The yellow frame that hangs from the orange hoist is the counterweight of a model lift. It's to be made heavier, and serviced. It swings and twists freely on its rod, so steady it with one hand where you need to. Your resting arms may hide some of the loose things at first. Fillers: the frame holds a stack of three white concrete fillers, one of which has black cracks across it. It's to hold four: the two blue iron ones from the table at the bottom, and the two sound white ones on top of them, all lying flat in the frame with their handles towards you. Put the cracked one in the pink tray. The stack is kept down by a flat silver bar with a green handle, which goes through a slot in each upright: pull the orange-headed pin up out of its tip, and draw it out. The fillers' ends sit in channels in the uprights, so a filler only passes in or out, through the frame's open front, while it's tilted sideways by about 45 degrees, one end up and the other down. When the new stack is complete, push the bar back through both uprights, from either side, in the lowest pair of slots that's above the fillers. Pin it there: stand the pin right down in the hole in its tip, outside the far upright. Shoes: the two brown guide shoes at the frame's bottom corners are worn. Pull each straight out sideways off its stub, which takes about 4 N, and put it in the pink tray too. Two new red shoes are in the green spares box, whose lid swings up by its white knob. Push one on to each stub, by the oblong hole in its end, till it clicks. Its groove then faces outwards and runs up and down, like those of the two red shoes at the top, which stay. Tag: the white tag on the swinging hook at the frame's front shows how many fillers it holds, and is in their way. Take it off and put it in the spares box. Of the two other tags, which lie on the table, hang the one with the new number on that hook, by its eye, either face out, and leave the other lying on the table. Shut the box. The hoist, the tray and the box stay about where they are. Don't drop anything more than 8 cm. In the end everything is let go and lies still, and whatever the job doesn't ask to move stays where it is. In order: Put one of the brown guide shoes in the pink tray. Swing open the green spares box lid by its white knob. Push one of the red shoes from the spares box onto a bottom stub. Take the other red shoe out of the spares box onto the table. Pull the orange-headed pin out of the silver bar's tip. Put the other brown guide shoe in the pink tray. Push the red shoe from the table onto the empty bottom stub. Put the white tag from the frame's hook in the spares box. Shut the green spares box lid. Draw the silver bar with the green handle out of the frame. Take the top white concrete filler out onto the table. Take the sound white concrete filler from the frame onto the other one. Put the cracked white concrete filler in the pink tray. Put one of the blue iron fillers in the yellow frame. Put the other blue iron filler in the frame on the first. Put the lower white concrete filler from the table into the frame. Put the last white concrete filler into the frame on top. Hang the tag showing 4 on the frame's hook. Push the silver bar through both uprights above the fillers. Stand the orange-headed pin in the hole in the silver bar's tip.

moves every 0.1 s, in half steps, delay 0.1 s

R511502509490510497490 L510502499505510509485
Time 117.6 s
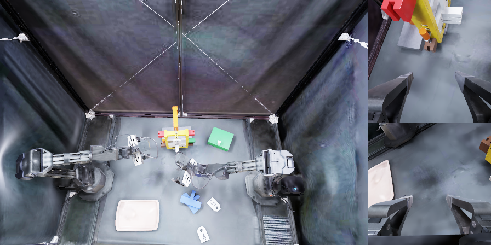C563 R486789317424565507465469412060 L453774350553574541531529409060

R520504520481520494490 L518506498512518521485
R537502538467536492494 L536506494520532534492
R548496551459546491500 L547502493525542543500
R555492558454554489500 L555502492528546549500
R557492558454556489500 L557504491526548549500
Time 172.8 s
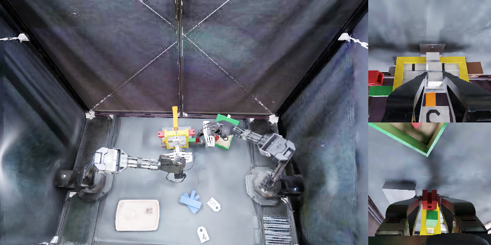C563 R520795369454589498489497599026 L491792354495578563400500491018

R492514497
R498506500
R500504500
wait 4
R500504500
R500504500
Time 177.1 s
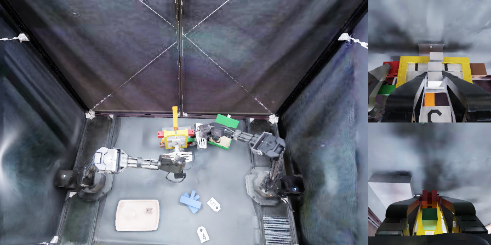C563 R510799367454589496490499600028 L490792354494578563400500491018

R494496497502498502514
R501496506 L496498502
R503496508 L494500505
R503496508 L496500504
R505496506 L496500504
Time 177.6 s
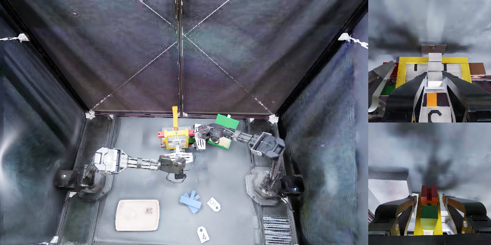C563 R508799366454588496489499599045 L491792354496578563400501492018

R521488510 L496500504
R539480510 L496500504
R560462515500508500494 L496500504
R575450522500516498494 L496500504
R590462530499540494500
R603480535497560488500
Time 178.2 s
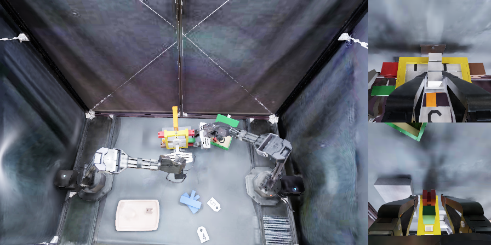C563 R517795367455589497496501600040 L491793354495578563400501492018

R607494540499570490500
R609500540501570490500
R607504542503570494500
R605506538506570495500
R590508532506556497500
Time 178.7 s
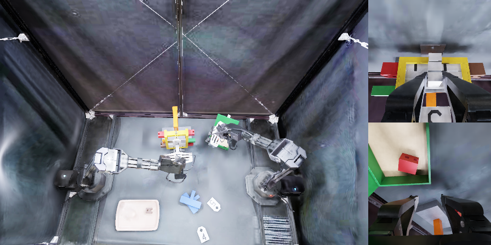C563 R538794374465592517548502588040 L491793354495578563400501492018

R575510526504544498500
R548506517504526498500
R529502509502512498500
R517498504
R512498503
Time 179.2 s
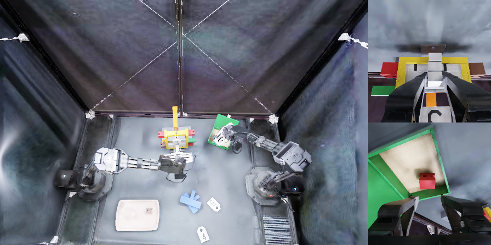C563 R548796377472592527568500573040 L491792354495578563400501492018

R513498505
R512498503
R512498503
R513498505
R513498505
R513498505
R513498505
R513498505
R510500503
R506500501
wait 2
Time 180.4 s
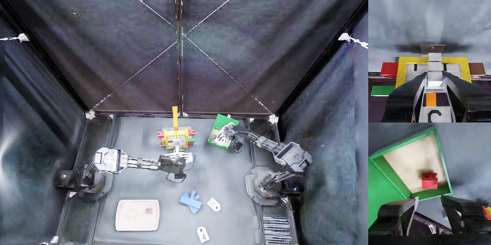C563 R549796378472592527569499573040 L491793354495578563400501491018

hold
R504508496498498498500
R503516494
R503536494
R504550496496498498500
R502544496
R502540498
R502538496
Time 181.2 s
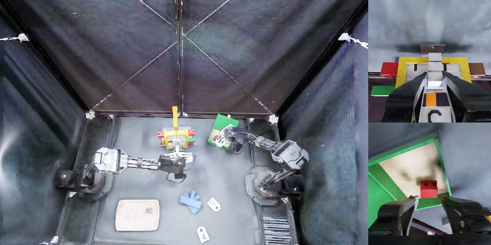C563 R549801377472593526568500574040 L491793354495578563400501491018

R502530498
R502528498
R502528496
R502528496
R500512498500500498500
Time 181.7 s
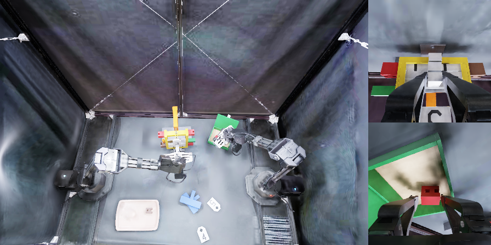C563 R549806378472592527568500573039 L491793354495578563400501491018

R500498502502500500500
hold
hold
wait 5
R498500498500500500494
R498500498500500500494
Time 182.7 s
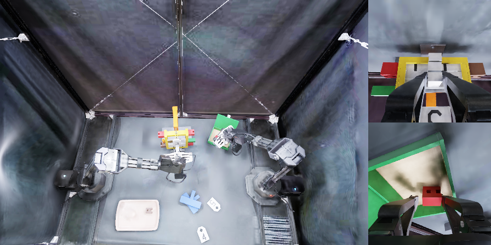C563 R550806378472592527568499573037 L491793354495578563400501491018

R498500498500500500488
R500500500500500500488
R500500500500500500488
R500500500500500500494
R500500500500500500494
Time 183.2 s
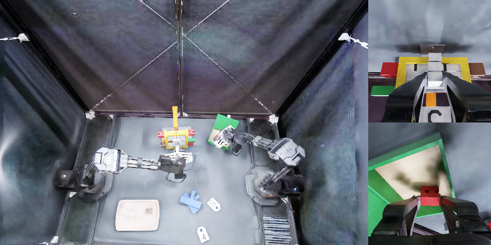C563 R549806378472592527568499573031 L491793354495578563400501491018

R500500500500500500494
R500500500500500500504
R500500500
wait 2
R500476500
R500454500
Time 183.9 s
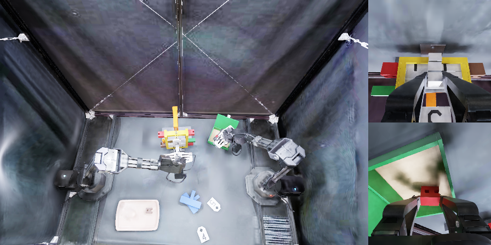C563 R550805378472592527569499573031 L491793354495578563400501491018

R496440500506490497500
R490434503512482497500
R482448498525462489500
R475464493534444484500
R473478489540434483500
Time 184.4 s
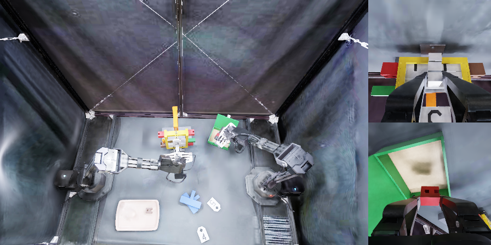C563 R549795376473591531557490582031 L491793354495578563400500491018

R474488485542432483500
R474494483543432485500
R471494479543432487500
R469498477543432491500
R469498475545432493500
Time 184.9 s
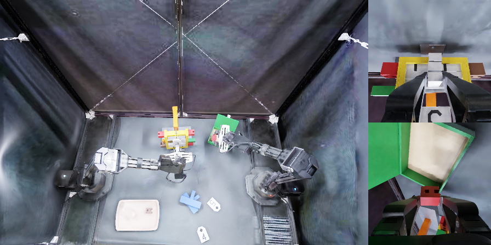C563 R543792373463583542507457590031 L491793354495578563400500491018

R467500474548434495500
R466500470548434497500
R466500466552434496500
R470500463554436496500
R472502463552440498500
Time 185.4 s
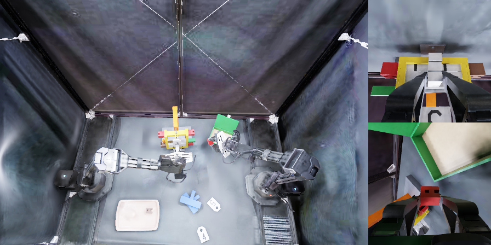C563 R536792365441566546460427555031 L491793354495578563400500491018

R471504461552442496500
R475506459552440494500
R477508454551438492500
R476508452549436492500
R480508452549438492500
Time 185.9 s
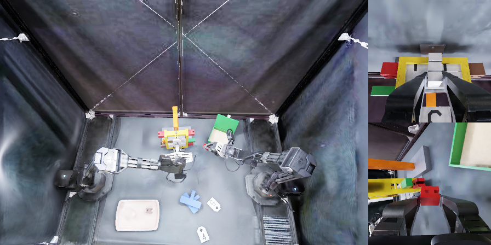C563 R529791355422552536445417500031 L491793354495578563400501491018

R483508454550438494500
R484508449548436497500
R486508449546434499500
R488508447544434499500
R490508447542434501500
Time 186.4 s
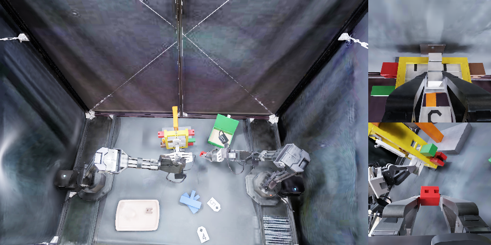C563 R526791345412545514455427449031 L491793354495578563400500491018

R488504449543432505500
R490502451539430510500
R493504453538430512500
R495502454536430514500
R499502454534428516500
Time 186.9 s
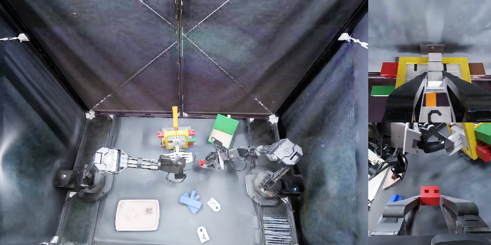C563 R525792332411541479496448415031 L491793354495578563400500491018

R503504455532428516500
R507506455530428519500
R509508459527428521500
R514508460523426522500
R516510460521426522500
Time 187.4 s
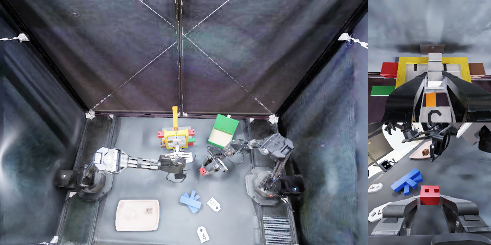C563 R527793321428540443551473418031 L491793354495578563400500491018

R518512460519424522500
R520518460517424522500
R520520463515424522500
R515540476508446517500
R509556487501470510500
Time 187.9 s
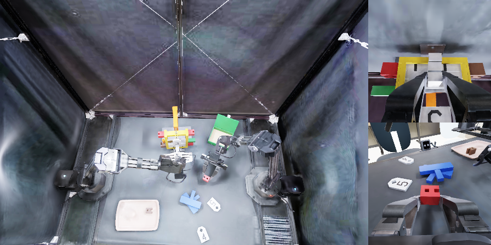C563 R532798312466541416592496461031 L491793354495578563400500491018

R502554496498488504500
R498544500
R496524500
R496512500
R496504500498500502515
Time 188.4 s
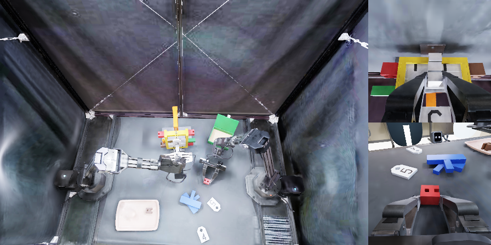C563 R533806312470541414594497466031 L491793354495578563400500491018

R496502498498500502515
R496500500498500502510
R496500500
R496500500
R496500500
R496500500
hold
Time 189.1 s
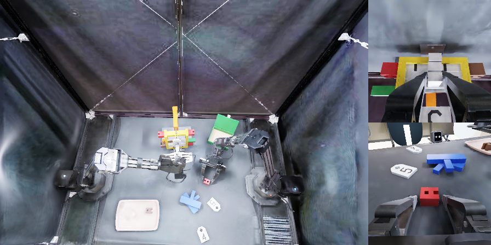C563 R533806312470541414594498466045 L491793354495578563400500491018

hold
hold
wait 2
R498478500
R500456498
R497440510511496511514
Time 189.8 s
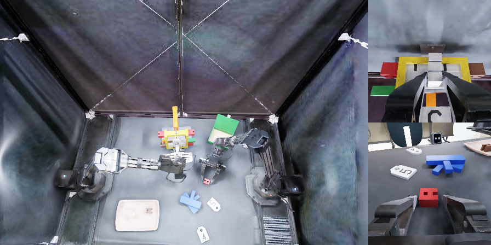C563 R532805312469540414594498466045 L491793354495578563400500491018

R499436522520494520514
R497450543534488536508
R495460559546486549500
R492470573554484552500
R493476575556482552500
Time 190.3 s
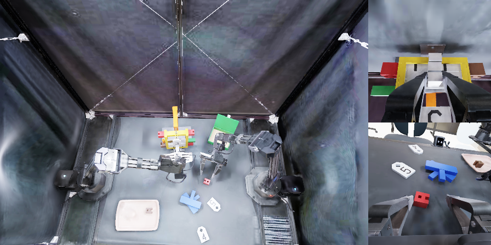C563 R531795318467549420594527477059 L491793354495578563400500491018

R493478577558480550500
R493480577560478548500
R491480578561478543500
R491480580561476541500
R491480580563476539500
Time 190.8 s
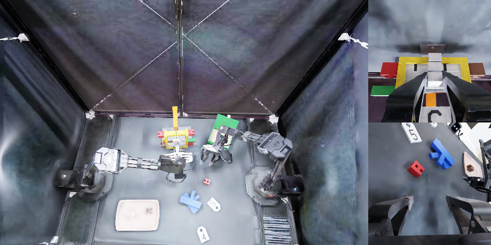C563 R530792333458566437576563515059 L491793354495578563400500491018

R493480581563474537500
R491478582564474535500
R489476582566472533500
R489478580566472531500
R487476580568472528500
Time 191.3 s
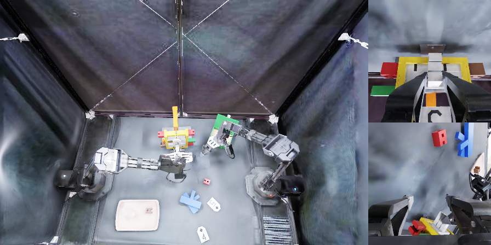C563 R527790350449577462543561567059 L491793354495578563400500491018

R483476578567472527500
R478474575569470524500
R468474568569468522500
R459474563567466521500
R439478543563464521500
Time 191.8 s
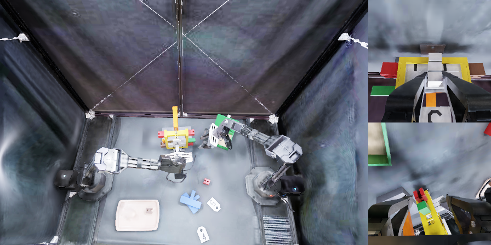C563 R523787363442580485515529595059 L491793354495578563400500491018

R425482527559464519500
R429504514540476514500
R441520509521488508500
R455530509510498503500
R461532509
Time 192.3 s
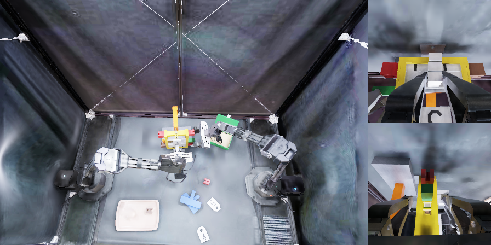C563 R509788366436577495492499600059 L491793354495578563400500491018

R465532508
R467530508
R477516509
R487504510
R495496509
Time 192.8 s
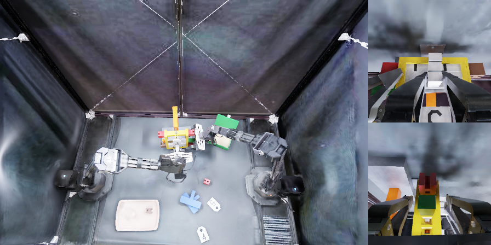C563 R503795365436577496492498600059 L491793354495578563400500491018

R497494508
R497494506
R497494506
R499496506
R499496506
R499496506
R499496506
R499496506
R499496506
R499496506
R498496504
R498496504
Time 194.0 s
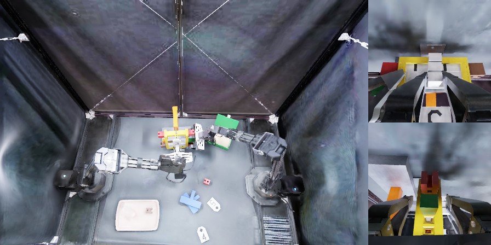C563 R503795366435576497492497600059 L491793354495578563400500491018

hold
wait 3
R500500500498500500460
R500498500500500500460
R502500500500500500460
R502502502500500500460
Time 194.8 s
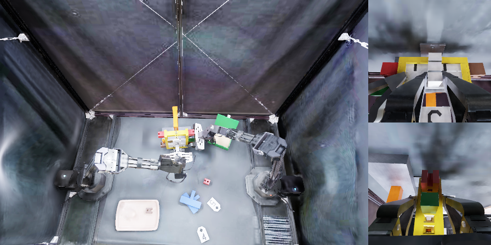C563 R502794366435576497492497600042 L491793354495578563400500491018

R500498502500500500460
R502500500500500500460
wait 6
L500500498500500500528
L498500500500500500528
L500500500500500500519
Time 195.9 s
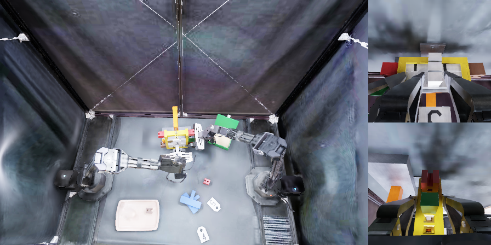C563 R502794366435576497492497600042 L491793354495578563400500491034

hold
hold
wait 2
L500480486
L503464471
L499446460496510496500
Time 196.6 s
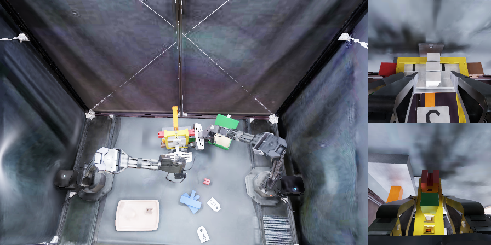C563 R503794366435576497492497600042 L490792354493578563400499490045

L497436454493518493500
L476450468487538489500
L456474483483554488500
L441494497484562482500
L433506510486562480500
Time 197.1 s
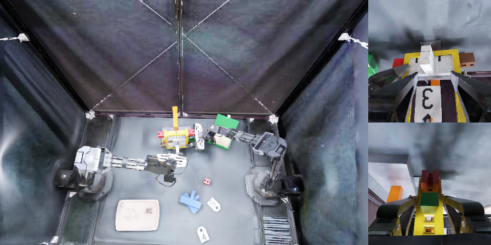C563 R502794366435576497492497600042 L486783346513582555402504517045

L427514516491562473500
L427518516494564468500
L432518520502564464500
L436518523510562461500
L449512528522558459500
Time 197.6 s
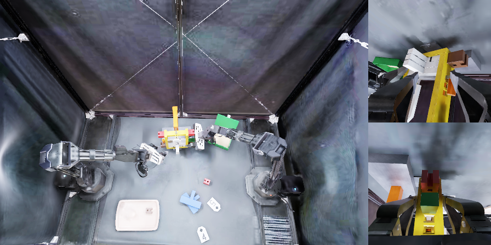C563 R502794366435576497492497600042 L470784352559573534430526566045

L459508529529554458500
L470498534535544458500
L476496535540542459500
L489492527542542461500
L497490523542540461500
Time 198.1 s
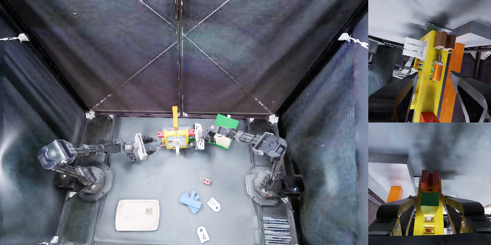C563 R502794366435576497492497600042 L465782360589540522470513594045

L504492514535532468500
L509492509527526475500
L509496505514516484500
L502500504503506494500
L500504502
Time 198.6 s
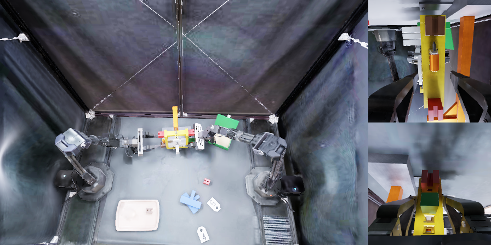C563 R502794366435576497492497600042 L466780362597522512489497599045

L500506502
L498506502
L498504502
L498506502
L498506502
L498504502
L498506502
L498506502
L500508500494498499500
L502510500492498499500
L514514500492500497500
L525516503492502497500
L528516501492502497500
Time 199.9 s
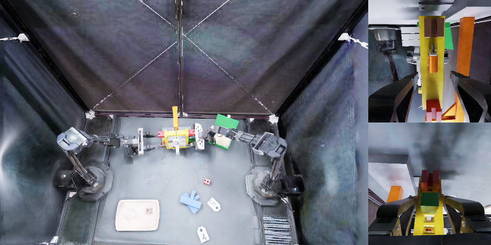C563 R503794366435576497492497600042 L468781363597521511489499599045

L526512501492502497500
L524510499492502497500
L520510500494502497500
L518508498
L516508498
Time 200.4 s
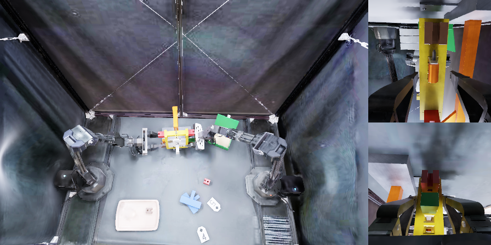C563 R503794366435576497492497600042 L472783363598520509490502599045

L510504499498500498500
L502500500502500500500
hold
hold
hold
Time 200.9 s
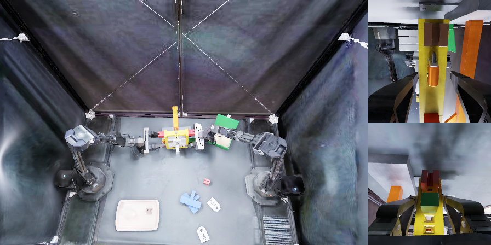C563 R503794366435576497492497600042 L473783364598520509490502599045

hold
L500500498500502500492
L500500498500502500492
L500498500500500498484
L500498502500500498484
L500498502498498500484
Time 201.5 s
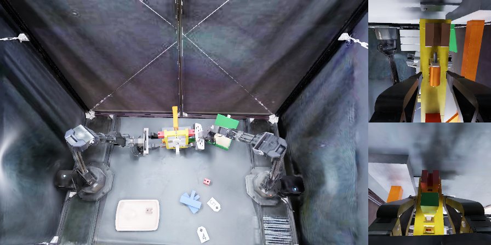C563 R503794366435576497492497600042 L473783363598520508491501600029

L500500502498498500485
L500500502500500500487
L500498502500500498490
L500498502500500498490
L500500502498500500494
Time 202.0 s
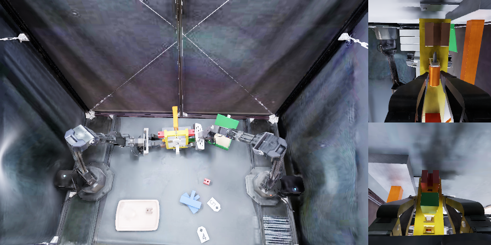C563 R503794366435576497492497600042 L473783363598519508491501600014

L500502502498500500494
L500500504500498500494
hold
hold
hold
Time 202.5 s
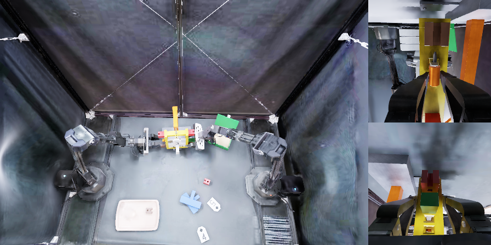C563 R503794366435576497492497600042 L473783363598520509491501600014

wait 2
L498500502
L498498502498500500490
L498486504
L498474502
L498468504
L498466504
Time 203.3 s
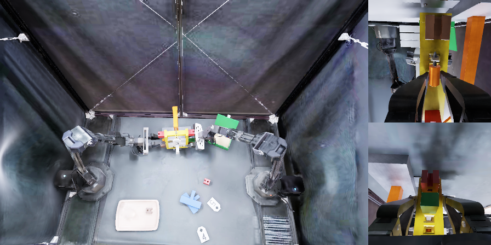C563 R503794366435576497492497600042 L473780363598520508491502600014

L497464506
L497458506
L500470504
L502488502
hold
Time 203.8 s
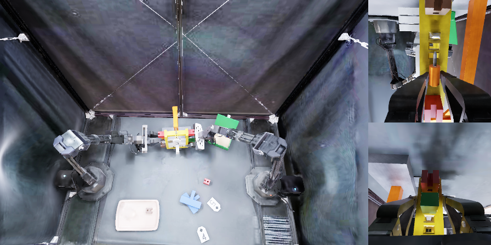C563 R503794366435576497492497600042 L473773363598520509491502600014

hold
hold
hold
L480500500
L458500501
L440510503497484508490
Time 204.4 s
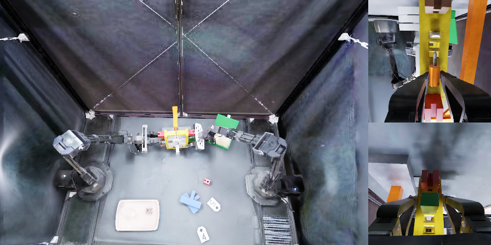C563 R503794366435576497492497600042 L472773363598519508491501600014

L432526504490468517490
L445546496481454530490
L459562491478448541490
L469570477474456553490
L471570473471462560490
